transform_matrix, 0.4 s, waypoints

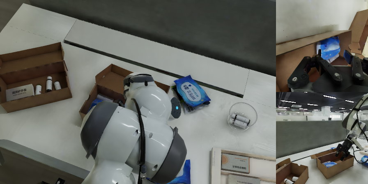R 485 119 97, 3 69 -73, 19 71 68, 61. Camera -11 -160 1253, 47 17 -86, 34 -94 0
matrix: -0.981 0.193 0.031 0.485 0.162 0.709 0.686 0.119 0.110 0.678 -0.727 0.097; gripper: 0.061

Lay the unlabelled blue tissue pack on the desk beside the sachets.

matrix: -0.985 0.169 0.043 0.498 0.150 0.696 0.702 0.128 0.089 0.698 -0.711 0.054; gripper: 0.062
